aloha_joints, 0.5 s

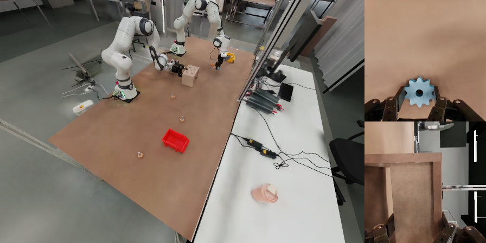R joints 87 46 -9 -115 -101 101 73, 356 8 93, 99 11 0, 0 1 100, 73. L joints -3 35 -5 -114 8 148 4, 596 444 13, 0 0 -100, -30 -95 0, 52. Camera 853 -1147 882, -23 55 -80, 88 46 6
[-0.054, 0.611, -0.094, -1.997, 0.132, 2.584, 0.075, 0.60, 1.522, 0.809, -0.149, -2.012, -1.770, 1.760, 1.271, 0.83]

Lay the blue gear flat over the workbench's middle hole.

[-0.053, 0.604, -0.095, -1.999, 0.131, 2.580, 0.076, 0.13, 1.519, 0.816, -0.147, -2.006, -1.766, 1.753, 1.276, 1.00]
